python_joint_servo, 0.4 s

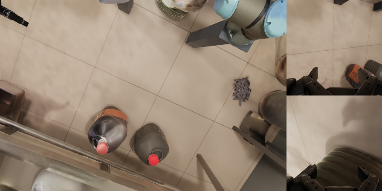R joints 90 10 78 -147 -60 167, 394 -33 158, -45 50 -74, -5 -84 -54, 87. L joints 206 -59 114 -129 -71 -65, -402 621 637, -18 -41 -89, 1 -91 42, 87. Camera -314 85 1531, -18 -14 -97, 43 -90 5
right.servo_j([1.568, 0.168, 1.361, -2.558, -1.043, 2.919])
right.gripper.move(0.087)
left.servo_j([3.591, -1.022, 1.995, -2.243, -1.231, -1.127])
left.gripper.move(0.087)

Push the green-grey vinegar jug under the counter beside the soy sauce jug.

right.servo_j([1.702, 0.277, 1.061, -2.225, -1.278, 3.150])
right.gripper.move(0.088)
